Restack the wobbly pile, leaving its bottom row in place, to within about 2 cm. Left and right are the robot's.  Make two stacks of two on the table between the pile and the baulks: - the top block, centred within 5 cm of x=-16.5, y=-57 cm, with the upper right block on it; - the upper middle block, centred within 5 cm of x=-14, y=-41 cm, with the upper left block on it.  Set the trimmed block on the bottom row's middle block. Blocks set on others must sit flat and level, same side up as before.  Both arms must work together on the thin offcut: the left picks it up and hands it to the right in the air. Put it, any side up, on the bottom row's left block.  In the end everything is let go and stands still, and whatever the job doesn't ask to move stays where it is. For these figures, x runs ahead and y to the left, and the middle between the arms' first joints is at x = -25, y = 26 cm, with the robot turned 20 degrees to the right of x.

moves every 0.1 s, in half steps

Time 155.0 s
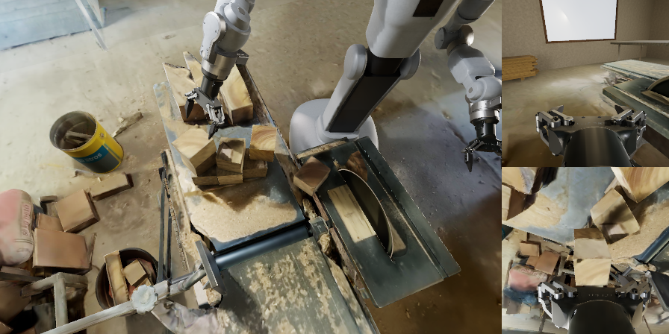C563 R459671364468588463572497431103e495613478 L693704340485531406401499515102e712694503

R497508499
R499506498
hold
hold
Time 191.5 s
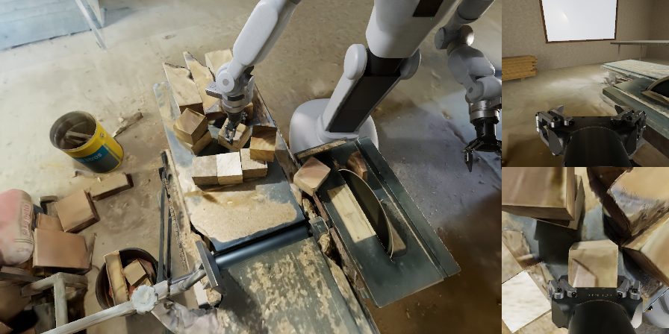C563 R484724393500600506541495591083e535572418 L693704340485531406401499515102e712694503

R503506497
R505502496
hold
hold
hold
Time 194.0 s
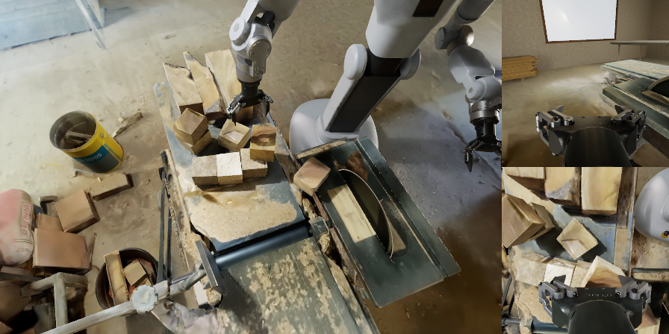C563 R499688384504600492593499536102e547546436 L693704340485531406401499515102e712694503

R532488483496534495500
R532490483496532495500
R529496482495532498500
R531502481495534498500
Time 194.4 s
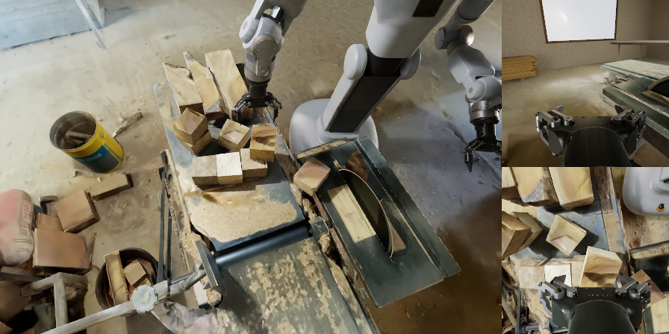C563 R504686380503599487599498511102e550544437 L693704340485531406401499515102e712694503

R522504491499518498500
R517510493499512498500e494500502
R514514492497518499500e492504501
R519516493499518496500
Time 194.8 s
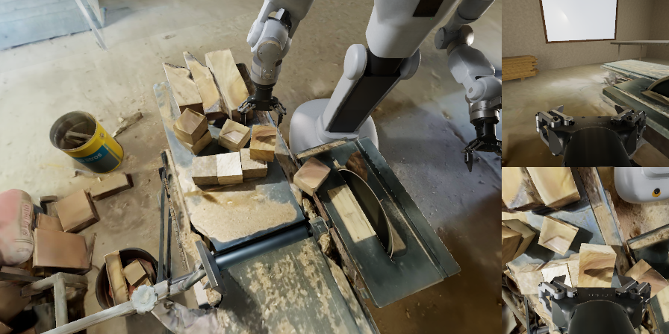C563 R507688378502599485600497498102e550544437 L693704340485531406401499515102e712694503

R515514494499512498500
R507514497499506498500
R506514498499504498500
R504516499
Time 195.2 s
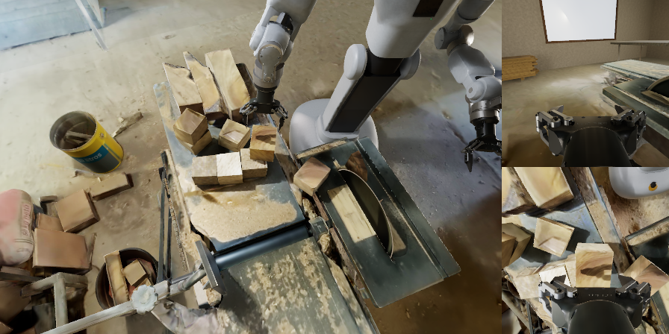C563 R509690377502599484600496493102e550544436 L693704340485531406401499515102e712694503

R504516499500504500500
R504514499
R504510500
R504506500
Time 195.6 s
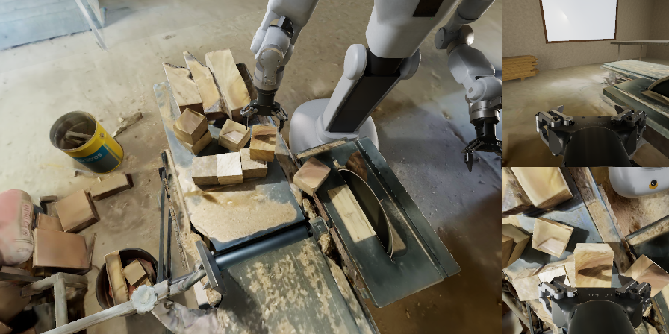C563 R509691377502599484600497491102e550545435 L693704340485531406401499515102e712694503

R503504501
R503504501
R503504501
R503504501
R503504501
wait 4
R501514497
R503530497
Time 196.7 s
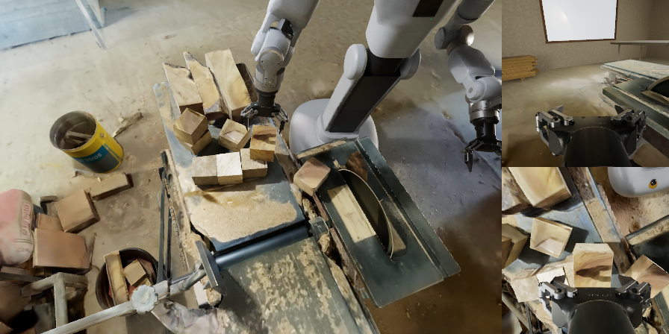C563 R509694376502599484600496491102e549546433 L693704340485531406401499515102e712694503

R502542495
R499546492
R497542493
R498534494
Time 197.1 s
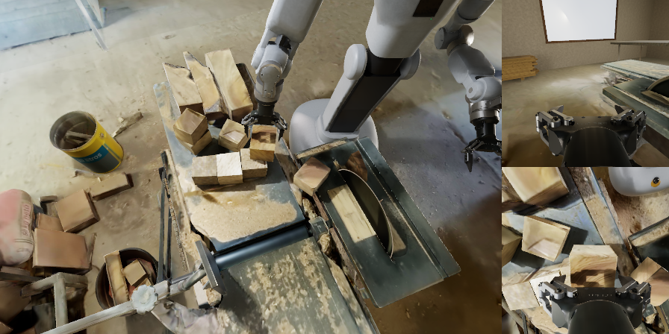C563 R509702375502599484600496491102e547551429 L693704340485531406401499515102e712694503

R498524494
R498520494e483514496
R499510496500502500467e486508501
R499504498500502500467
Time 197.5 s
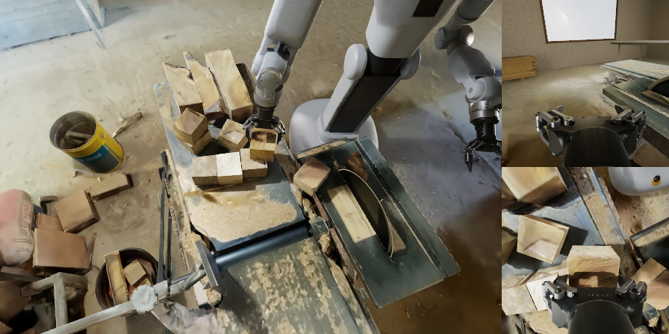C563 R510706375502599484599496490089e544554428 L693704340485531406401499515102e712694503

R497498497500500500475
R497498499500500500486
R497490499500500500486
R497480499500500500486
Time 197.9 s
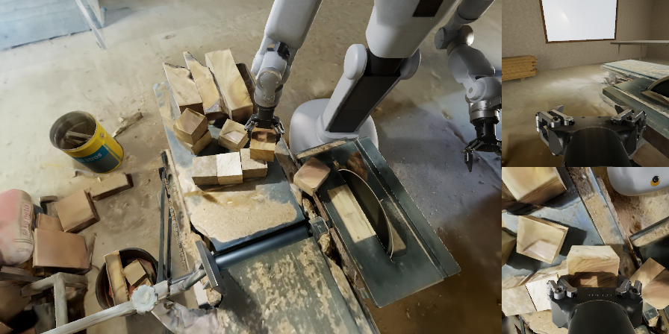C563 R510705375503599484599495490084e544553428 L693704340485531406401499515102e712694503

R497464497
R494456496
R494470496
R495486498
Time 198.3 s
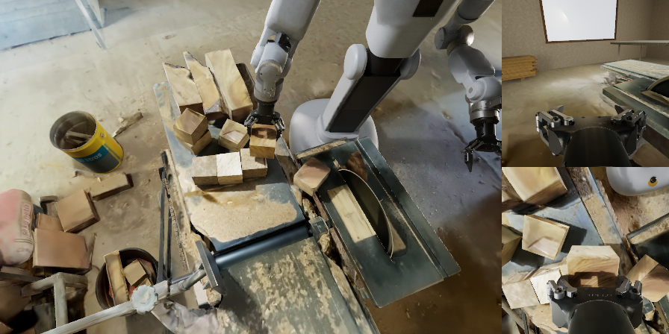C563 R510700375503599484599495490084e546550431 L693704340485531406401499515102e712694503

R496494500
R496494500
R495494498
R497496497
R497496497
R495496498
R495496498
R497494497
R497494497
R497496497
R497496497
R495496498
R495496498
R497496497
R497496497
R495496498
R495496498
R497496497
R497496497
R495496498
R495496498
R497496497
R497496497
R487490505499504503490
R478484511499508503490
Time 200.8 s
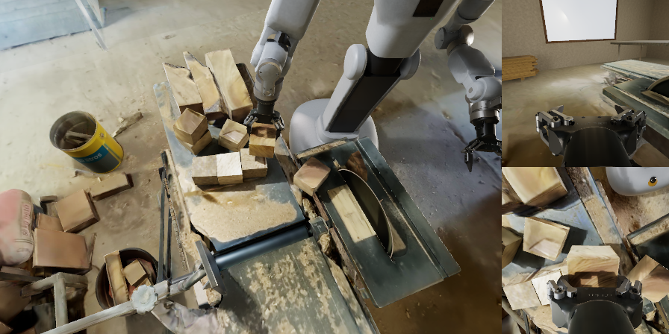C563 R509699376503599484599496488084e545550431 L693704340485531406401499515102e712694503

R458484523499512503490
R444488533500516500490
R437494542500518500490
R437492538499518503490
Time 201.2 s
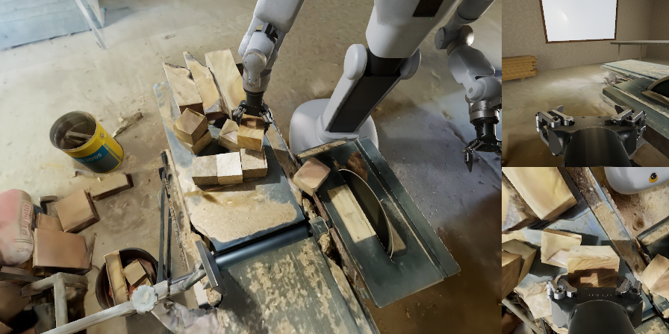C563 R499698383501599484597496478084e542549435 L693704340485531406401499515102e712694503

R437494538499518503490
R437498538498516501490e468504528
R459498522500510500490e474504521
R464500518500510500490
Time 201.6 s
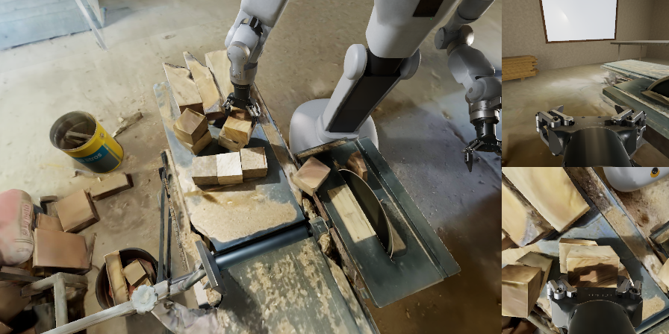C563 R490698390500599484595495468084e537550439 L693704340485531406401499515102e712694503

R463502515498510501490
R463504521499510503490
R473508513499508503490
R480512508498506501490
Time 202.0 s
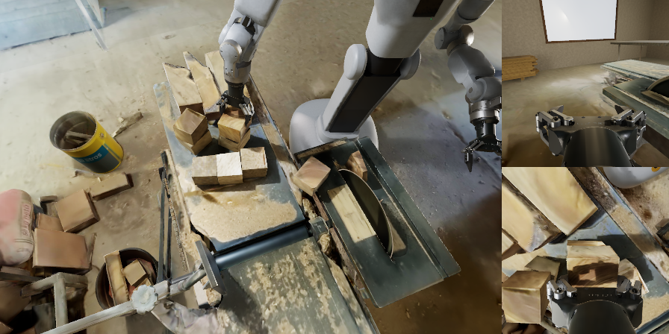C563 R485700393498599484593495463084e535552439 L693704340485531406401499515102e712694503

R481514507500506500490
R487512505
R491510499
R497510497
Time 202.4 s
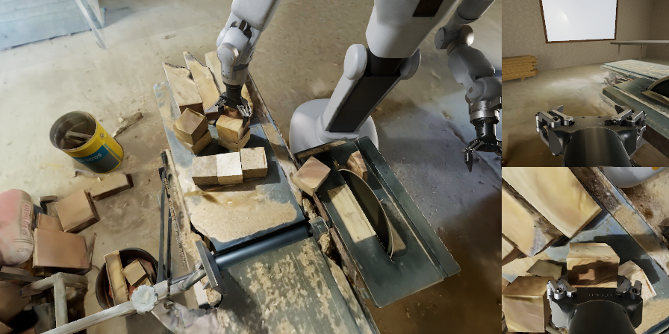C563 R483704394498599484592495460084e533554439 L693704340485531406401499515102e712694503

R496506495
R496506495
R496508495
R496506495
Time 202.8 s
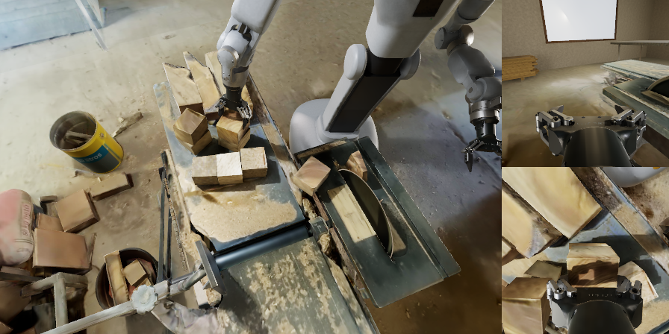C563 R483706394498599484592495460084e532555438 L693704340485531406401499515102e712694503

R497500497
hold
hold
hold
R497500499501500502520
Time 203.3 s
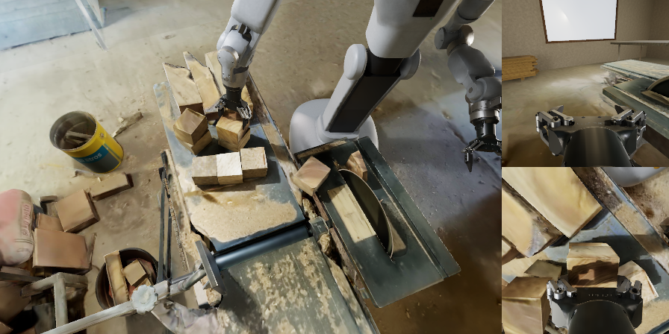C563 R483706394498599484592496460085e532555438 L693704340485531406401499515102e712694503

R497500499501500502520
R500500500500498500516
R499498498500498500505
R501480502
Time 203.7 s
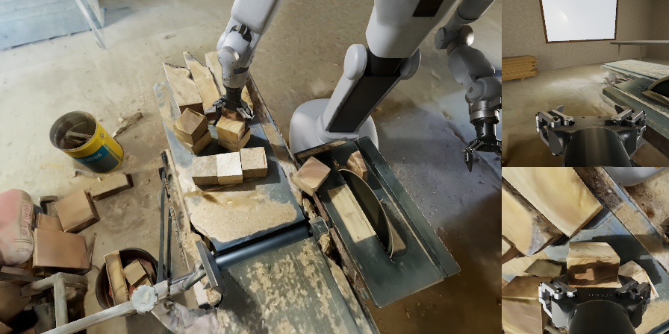C563 R483705394498599484592496461102e532555438 L693704340485531406401499515102e712694503

R501464504
R503444501500502500500
R507434502
R526444485498506501500
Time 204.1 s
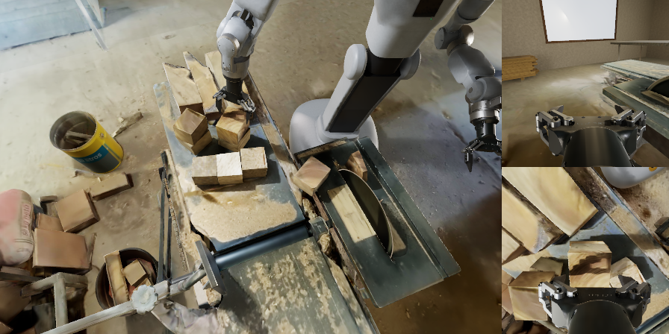C563 R485695393498599484591495459102e537549441 L693704340485531406401499515102e712694503

R543462472498510501500
R560484466499508498500
R561492463499506498500
R562502467502506499500
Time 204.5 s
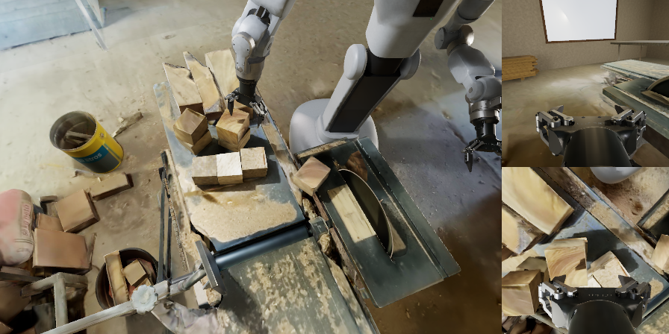C563 R496692386497598482588494453102e544546439 L693704340485531406401499515102e712694503

R562504467502506499500
R564508466502504499500
R565508468502504499500
R564510466499504498500
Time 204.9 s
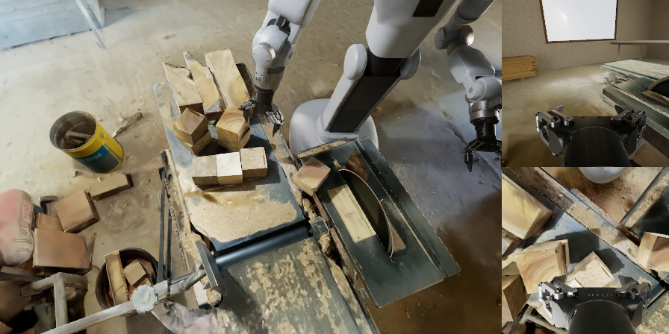C563 R508693379497598482585493448102e551545434 L693704340485531406401499515102e712694503

R562510467499504498500e515502488
R563512469502504499500e507504491
R566514465500504500500
R566514465500504500500
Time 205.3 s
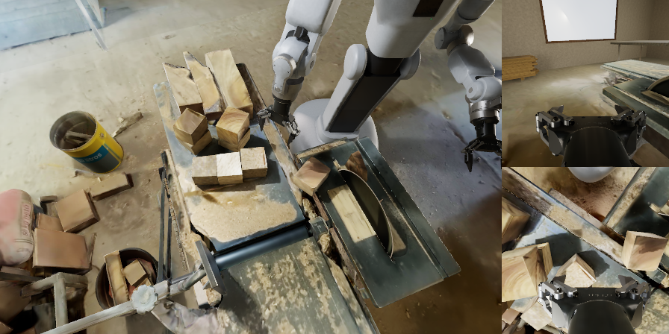C563 R521696372497598482583492444102e554546431 L693704340485531406401499515102e712694503

R565514468502504499500e505508485
R562514467499502498500e492510490
R565516464499504496500
R562518467
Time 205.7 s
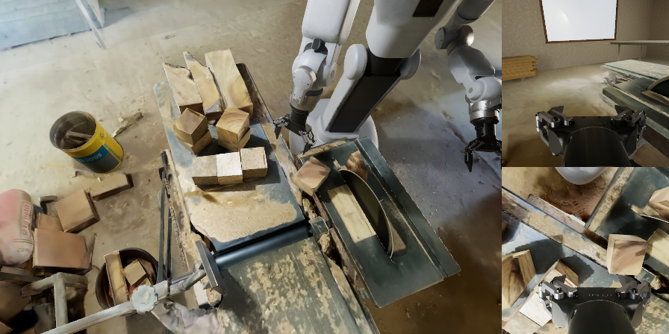C563 R533699365497598482580491441102e555548427 L693704340485531406401499515102e712694503

R561516463500502500500e498518479
R561518465500504500500e485520484
R562520467499504496500
R541514478
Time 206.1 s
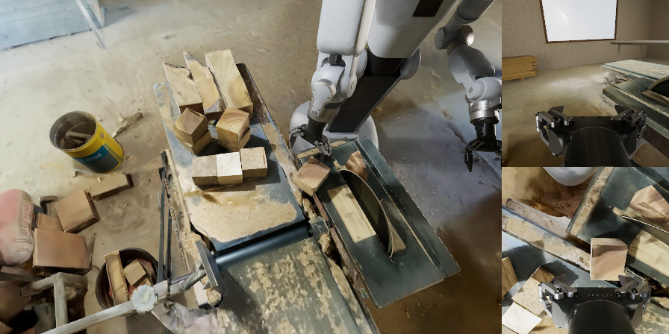C563 R545703359498598482578491439102e555552423 L693704340485531406401499515102e712694503

R528512483500500500500
R528512483501502502500e484516491
R530512484500502500500e477518492
R526510485
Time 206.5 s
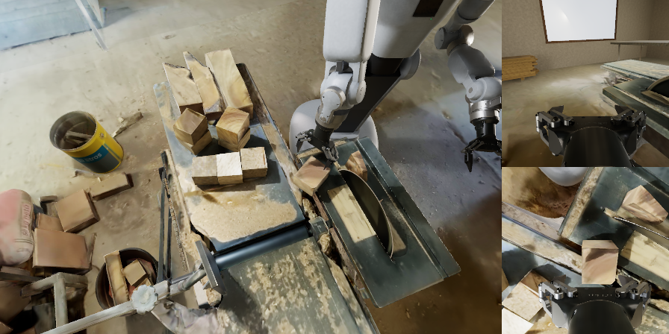C563 R550705356497598482577491437102e554555421 L693704340485531406401499515102e712694503

R517508489
R510508492
R508508493e483512496
R509510494500502500500e480514497
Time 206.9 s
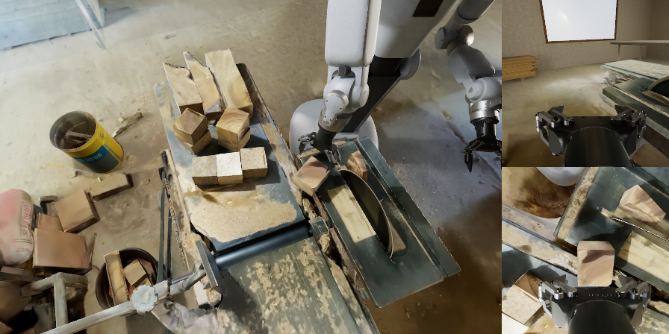C563 R552707355497598482577491437102e553557419 L693704340485531406401499515102e712694503

R509510494
R509510494
R506510493
R505506496
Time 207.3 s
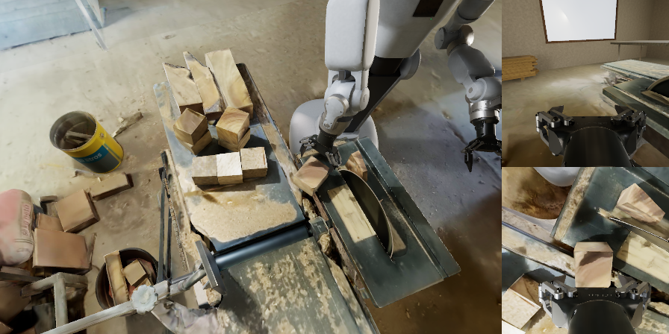C563 R553709354497598482576491436102e552559418 L693704340485531406401499515102e712694503

R503500497e490504502
R503498497e490504502
hold
hold
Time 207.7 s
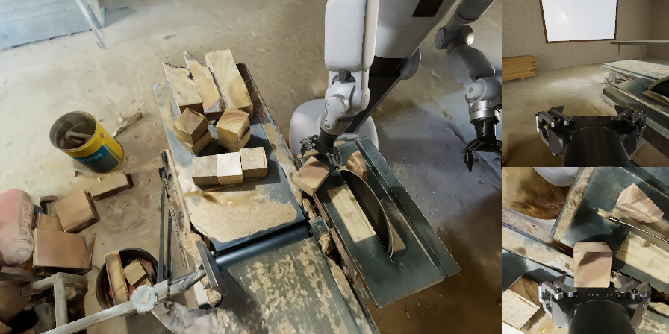C563 R553709354497598482576490436102e550560418 L693704340485531406401499515102e712694503

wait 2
R501512497
R500524494
R499536492
R498542490
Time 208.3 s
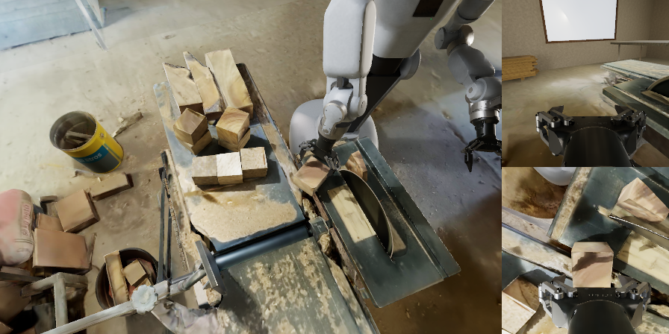C563 R553714352497598482576490436102e550563415 L693704340485531406401499515102e712694503

R499542492
R498538494e487534484
R498532494e485528489
R499528496
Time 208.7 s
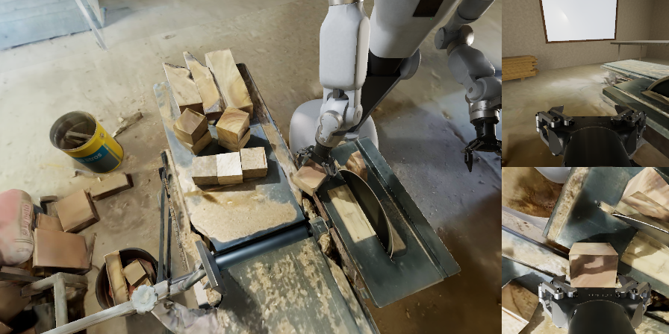C563 R552722351497598482577491436102e549569412 L693704340485531406401499515102e712694503

R500520496
R500516496
R500508496498502501466
R499504498498502501466
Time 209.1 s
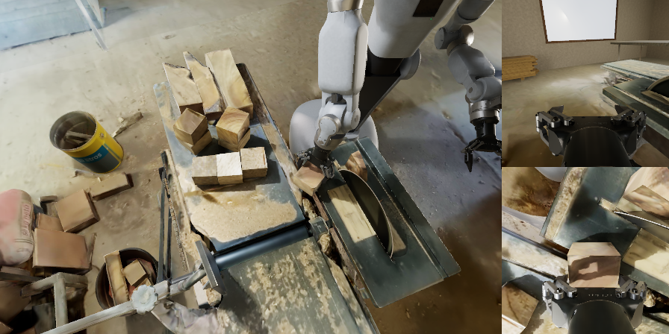C563 R552724351497598481576490436089e549571410 L693704340485531406401499515102e712694503

R502500499500500500474
R503500501502500499485
R503492501502500499485
R503482501500500500485
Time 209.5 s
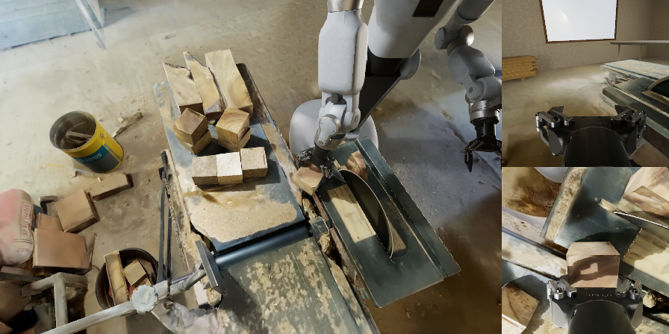C563 R552724351497598482576491436084e549571411 L693704340485531406401499515102e712694503

R504466499
R501456497
R499470496
R499488496e490496508
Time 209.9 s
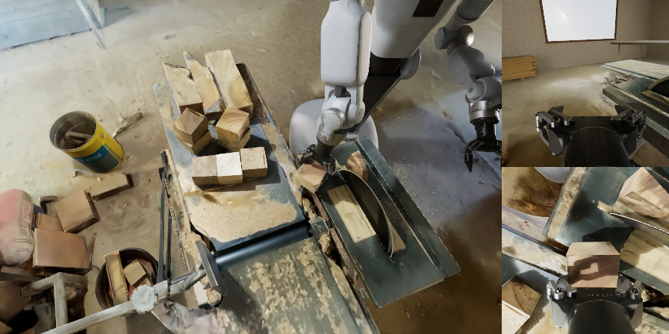C563 R552718351497598482576491436084e549567413 L693704340485531406401499515102e712694503

Re489502504
hold
hold
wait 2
R495490498497494499490
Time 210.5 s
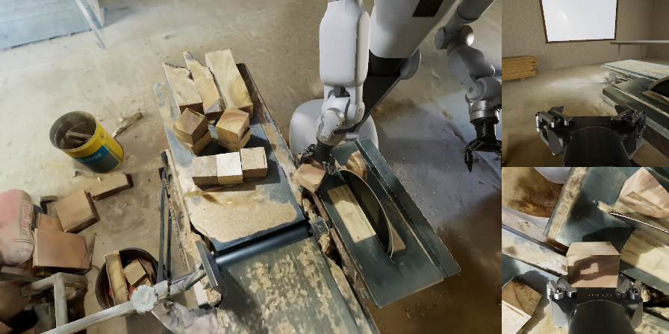C563 R552718351497598482577490437084e547567414 L693704340485531406401499515102e712694503

R488480496497490499490
R468468495497486499490
R452460493497482497490
R442458495495482498490
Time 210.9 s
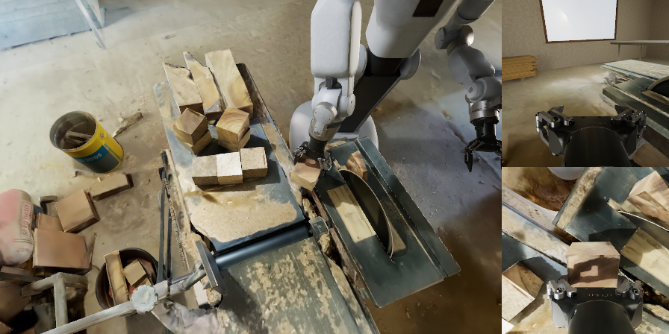C563 R546712350501598480584488447084e543564419 L693704340485531406401499515102e712694503

R438460494495484498490
R438464496496484500490
R436464495496484500490e454496542
R437466497496484500490e452500542
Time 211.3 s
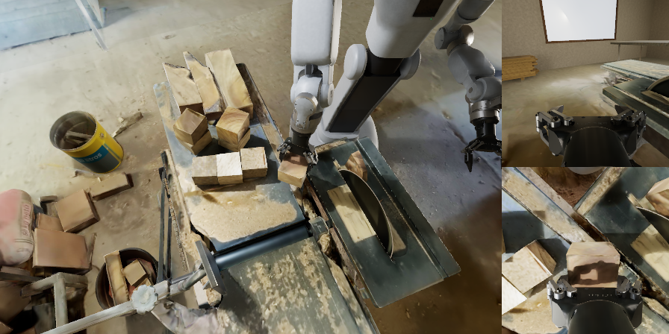C563 R534705350504597478590487459084e535562427 L693704340485531406401499515102e712694503

R437468497496484500490
R437472499496484501490
R434472500494484502490
R432476503496484501490
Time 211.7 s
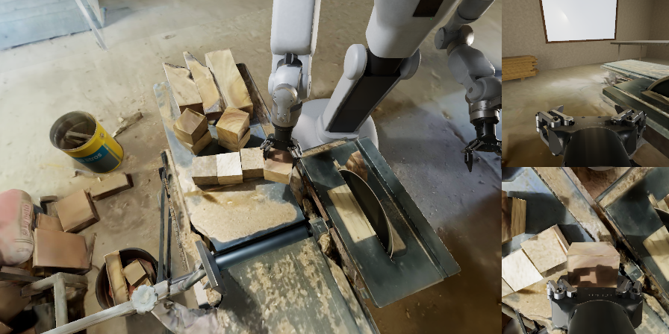C563 R521700350506597476595487473084e528562434 L693704340485531406401499515102e712694503

R433478505496484501490
R431480506496484501490
R432482507496484501490
R430484508497484503490e497498508
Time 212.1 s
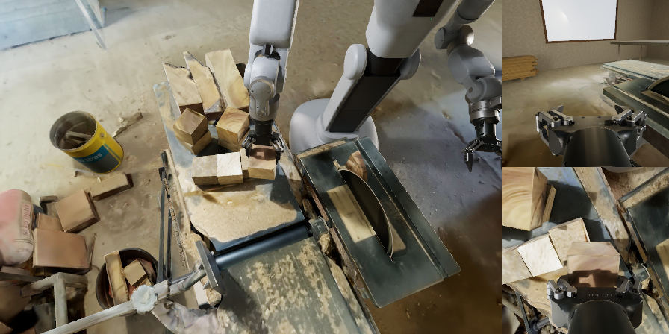C563 R508696351509596475598487486084e522564440 L693704340485531406401499515102e712694503

R430486508497484503490e506494498
R426490510498482507490
R427494512498482507490
R430502515498482505490
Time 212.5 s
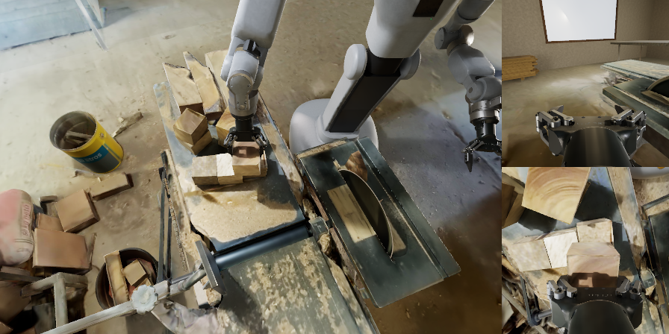C563 R494695354509596475600491501084e521565440 L693704340485531406401499515102e712694503

R431506516498484505490e501508487
R455506511500492504490e513500480
R459510512503492507490
R466512507500488504490
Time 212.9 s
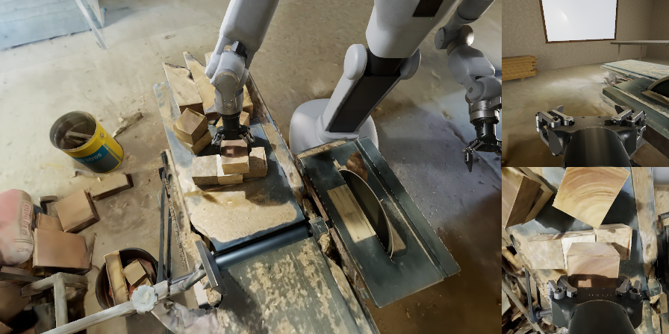C563 R485697356508596475599494510084e521566438 L693704340485531406401499515102e712694503

R465512509500490504490
R478516509501494502490
R488518503501494502490
R491520504e503510486
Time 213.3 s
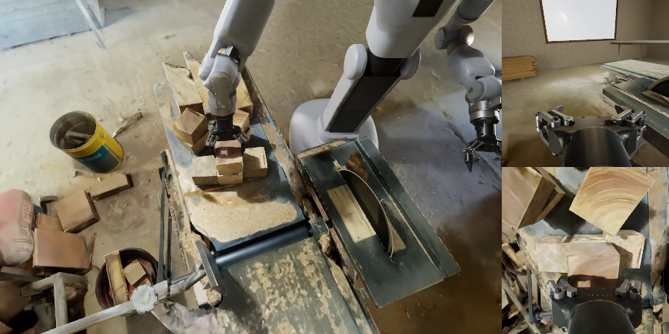C563 R481701357508597476599496515084e520569437 L693704340485531406401499515102e712694503

R496516500
R496512500
R499510498
R501506497
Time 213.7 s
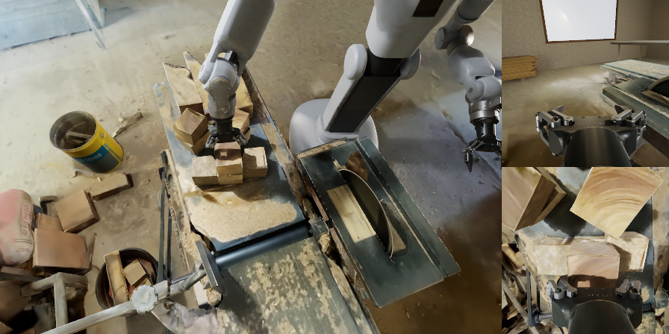C563 R480703358507597476599496516084e520571435 L693704340485531406401499515102e712694503

R501506497
R501510497
R501508497
hold
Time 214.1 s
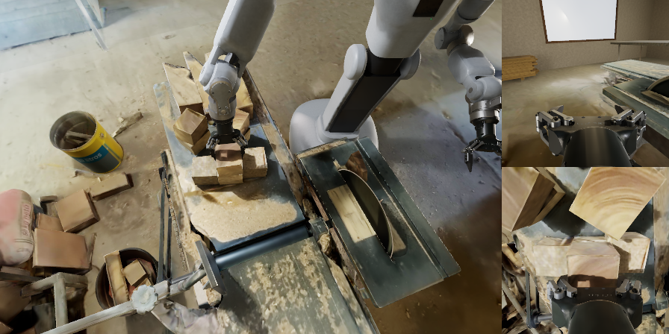C563 R480705357507597476599496516084e520571435 L693704340485531406401499515102e712694503

hold
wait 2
R499500498500498500520 L486500503501504497465
R500500500500498500520 L472500507500506494465
R499500503501500502516 L451496513499512487474e549486498
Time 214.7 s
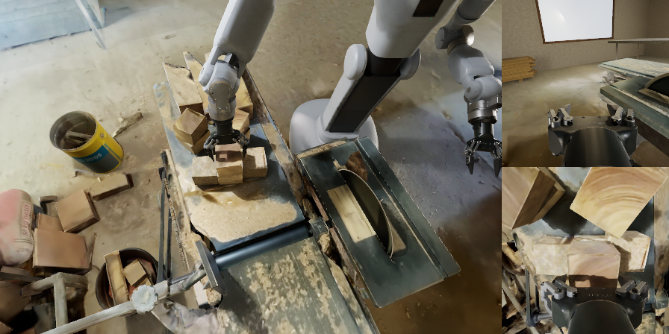C563 R480705357507597475599497516099e520571435 L689704341483532407402502518071e714693503

R501500502501500502505 L438498518500518483492e564482494
R502484506 L433496520499524477500
R500468506 L432496523499524475500
R504448509500494500500 L438490518498524477500
